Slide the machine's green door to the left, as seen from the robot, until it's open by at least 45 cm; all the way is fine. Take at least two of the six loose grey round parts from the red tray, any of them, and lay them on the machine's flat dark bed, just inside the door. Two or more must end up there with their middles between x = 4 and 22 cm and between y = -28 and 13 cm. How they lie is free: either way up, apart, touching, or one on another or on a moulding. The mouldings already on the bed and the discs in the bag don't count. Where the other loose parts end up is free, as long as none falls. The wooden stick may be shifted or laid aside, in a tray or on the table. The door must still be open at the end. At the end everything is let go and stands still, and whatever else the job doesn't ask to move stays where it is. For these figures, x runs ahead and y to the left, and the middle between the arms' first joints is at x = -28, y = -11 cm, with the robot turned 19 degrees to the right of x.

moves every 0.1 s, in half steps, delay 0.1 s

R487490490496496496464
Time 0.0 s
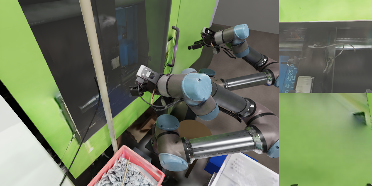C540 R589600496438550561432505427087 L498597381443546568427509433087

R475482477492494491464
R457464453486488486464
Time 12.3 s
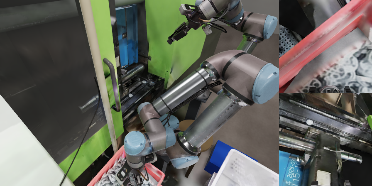C540 R537566430432571518475500403038 L497693318500600500524500403039

L500508500
L500508500
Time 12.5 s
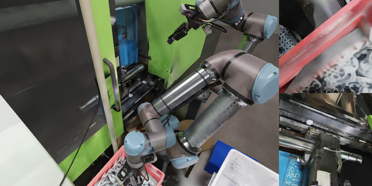C540 R537566430432571518475500403038 L497693319500600500524500403039

L500508500
L500508500
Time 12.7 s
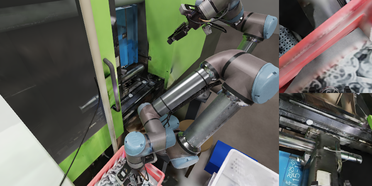C540 R537566430432571518475500403038 L497694319500600500524500403039

L500508500
L500506500
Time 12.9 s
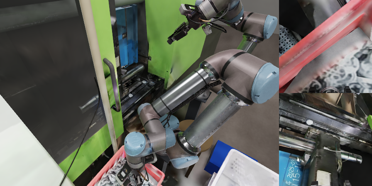C540 R537566430432571518475500403038 L497694319500600500524500403039

L500504500
hold
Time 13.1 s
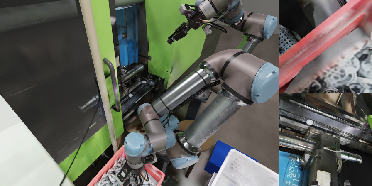C540 R537567430432571518475500403038 L497695319500600500524500403039

hold
hold
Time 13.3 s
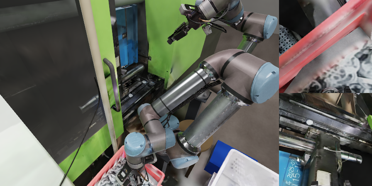C540 R537566430432571518475500403038 L497695319500600500524500403039

L500500500500500500461
L500500500500500500461
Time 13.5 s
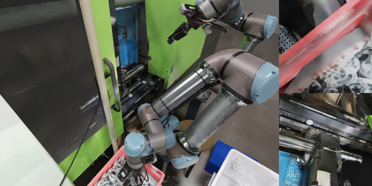C540 R537566430432571518475500403038 L497695319500600500524500403039

L500500500500500500461
hold
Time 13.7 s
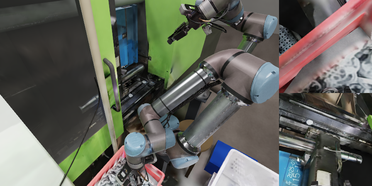C540 R537566430432571518475500403038 L497695319500600500524500403034

L501494501500500500471
L500494500500500500472
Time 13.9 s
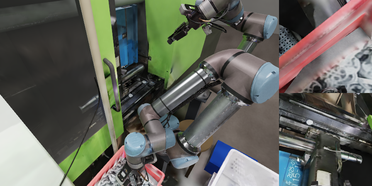C540 R537566430432571518475500403038 L497695319500600500524500403028

L500494500500500500472
L500494500
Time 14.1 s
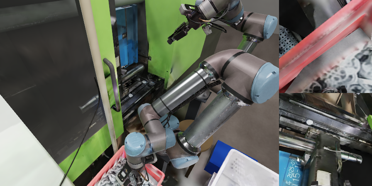C540 R537566430432571518475500403038 L498695319500600500524500403028

L499496499
L499496499
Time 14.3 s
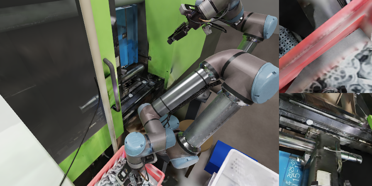C540 R537566430432571518475500403038 L498695319500600500524500403028

hold
hold
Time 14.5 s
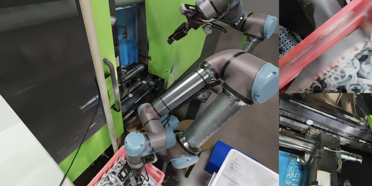C540 R537566430432571518475500403038 L498694319500600500524500403028

hold
hold
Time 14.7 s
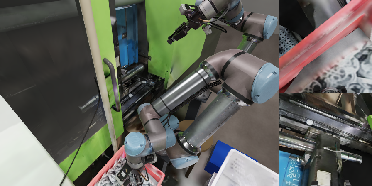C540 R537566430432571518475500403038 L498694319500600500524500403028

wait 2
L501484501
L499466501
L496432507504502504490
L491400514507502507490
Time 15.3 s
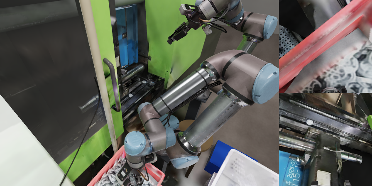C540 R537567430432571518475500403038 L498692319500600500524500403028

L498378555518508516490
L507366593528512520490
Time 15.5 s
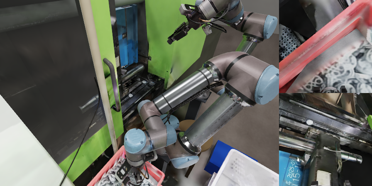C540 R537567430432571518475500403038 L497687319499600501523502403028

L518380639538518522490
L526398673545522520490
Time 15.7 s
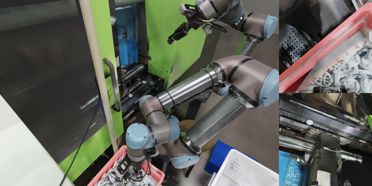C540 R537567430432571518475500403038 L497677326494599508521509403028

L533424697549530513490
L537442710549536508490
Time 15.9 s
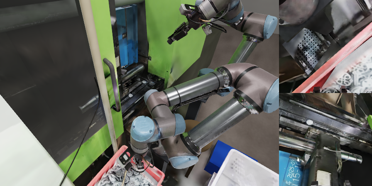C540 R537567430432571518475500403038 L498673334491598516516517403028

L544456714548544501490
L549464714547550496490
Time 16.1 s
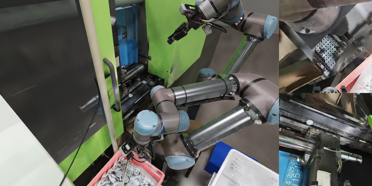C540 R537567430432571518475500403038 L500668349490595529507530405028

L558468700541556491490
L561470686536560488490
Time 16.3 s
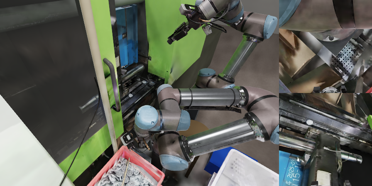C540 R537567430432571518475500403038 L502666359493593536500536407028

L564470666527564485490
L564470649519566485490
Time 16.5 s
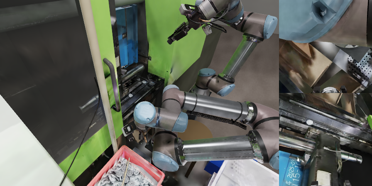C540 R537567430432571518475500403038 L505664371500590544489544411028

L560470637513564487490
L556470627507564490490
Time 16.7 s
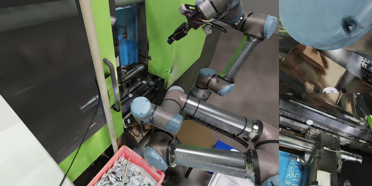C540 R537567430432571518475500403038 L509663380509588547479548415028

L543472628500560497490
L532472631494558503490
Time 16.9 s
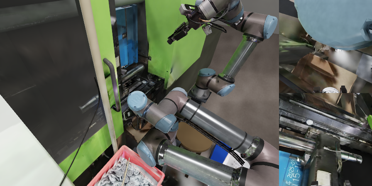C540 R537567430432571518475500403038 L513660390519586547466551421028

L501480650488550517490
L474486668483540528490
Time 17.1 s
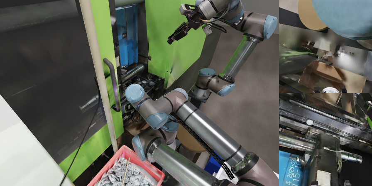C540 R537567430432571518475500403038 L514659395522587544459549423028

L435504674480526539490
L407520677477512548490
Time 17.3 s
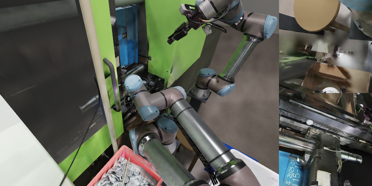C540 R537567430432571518475500403038 L512658404522589539450545426028

L377540664475500552490
L356558648472492555490
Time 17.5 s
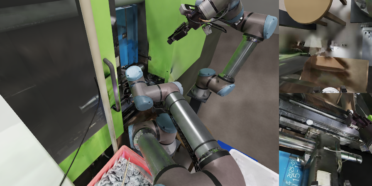C540 R537567430432571518475500403038 L507659415514593534443536426028

L344582626471488551490
L339602607468486548490
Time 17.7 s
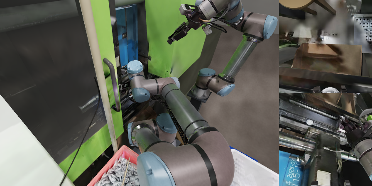C540 R537567430432571518475500403038 L499662424503596529441525424028

L360618583473488538490
L383630563477492528490
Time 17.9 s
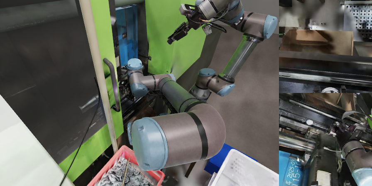C540 R537567430432571518475500403038 L489667431493597523441514421028

L420624541484496518490
L450616523489498511490
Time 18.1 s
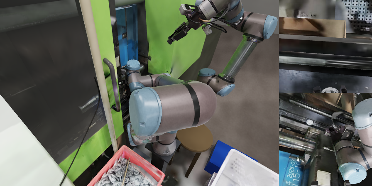C540 R537567430432571518475500403038 L482675435486597518442506419028

L474596511494500506490
L487576504
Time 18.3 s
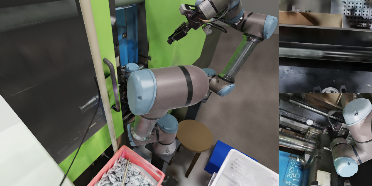C540 R537567430432571518475500403038 L478682437483597515442503419028

L494556500
L499540499
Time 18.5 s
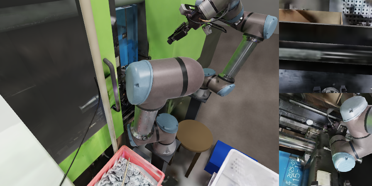C540 R537567430432571518475500403038 L477687438483597515442502419028

L500526497
L500516497
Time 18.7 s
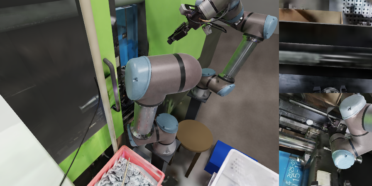C540 R537567430432571518475500403038 L477689438483597515442502419028

L500510497
L500506497
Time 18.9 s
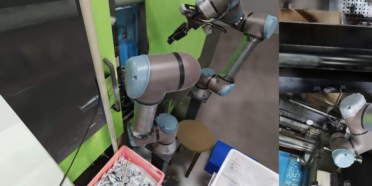C540 R537567430432571518475500403038 L477690438483597515442502419028

L499504499
hold
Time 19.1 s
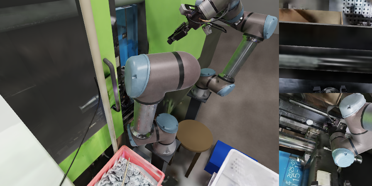C540 R537567430432571518475500403038 L477691438482597515442502419028

hold
hold
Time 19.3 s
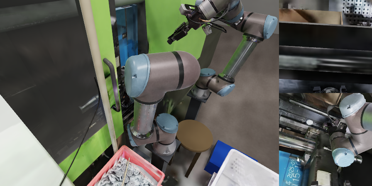C540 R537567430432571518475500403038 L477691438482597514442502419028

hold
hold
L501498501500500500514
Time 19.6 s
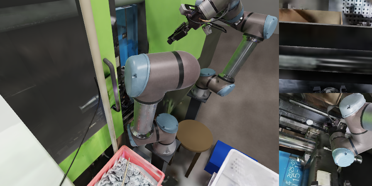C540 R537567430432571518475500403038 L477691437482597514442502419028

L501496501500500500511
L501478501500500500511
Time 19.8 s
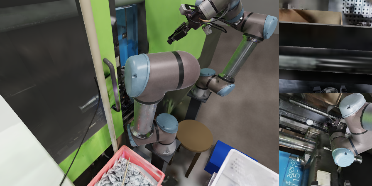C540 R537567430432571518475500403038 L477691437482597514442501419028

L501460501500500500511
L510426499504498499510
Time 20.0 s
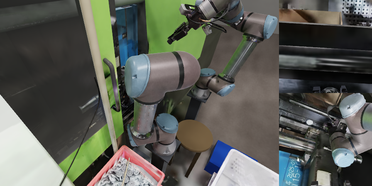C540 R537567430432571518475500403038 L477690437482597514442501419035

L517400495507496496500
L553376480516496487500
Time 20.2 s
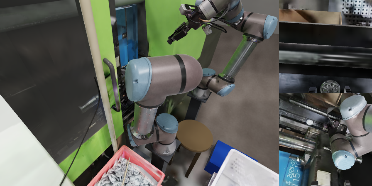C540 R537567430432571518475500403038 L477687437483597514442502418039

L587362466523498481500
L622370445527500468500
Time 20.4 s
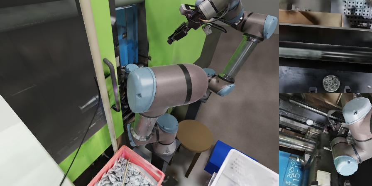C540 R537567430432571518475500403038 L480677436485597518443506418039

L650382427530504459500
L661406402530504451500
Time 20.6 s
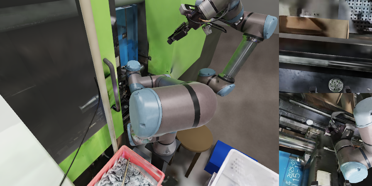C540 R537567430432571518475500403038 L486671434489597522444513418039

L667426382528506445500
L651448356526498444500
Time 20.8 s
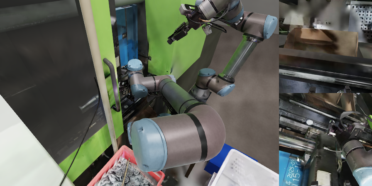C540 R537567430432571518475500403038 L495664429499596529445523420039

L634464336525492442500
L594480330523478452500
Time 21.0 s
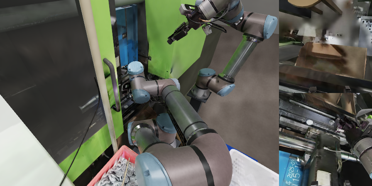C540 R537567430432571518475500403038 L505661421510594534448534422039

L562492334522468459500
L525504348519456476500
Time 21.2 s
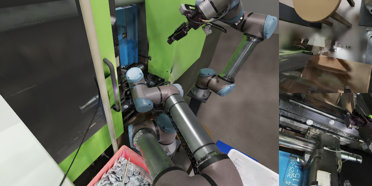C540 R537567430432571518475500403038 L512659408521589540457545422039

L498510363516448487500
L474516372510442499500
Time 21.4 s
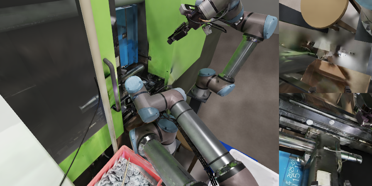C540 R537567430432571518475500403038 L513659401521587544464549420039

L458520376506438506500
L445526369497434511500
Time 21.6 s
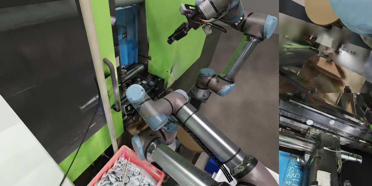C540 R537567430432571518475500403038 L511660393517586548474551418039

L440530361491434517500
L436536339479434518500
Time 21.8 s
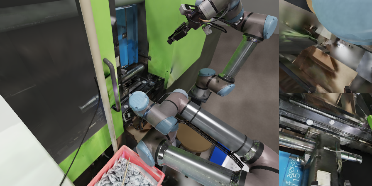C540 R537567430432571518475500403038 L507661383506586550487550415039

L433540322470434518500
L438544307462440515500
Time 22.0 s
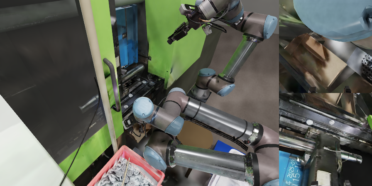C540 R537567430432571518475500403038 L504663377498588548495547412039

L441546295453446512500
L442548288448456506500
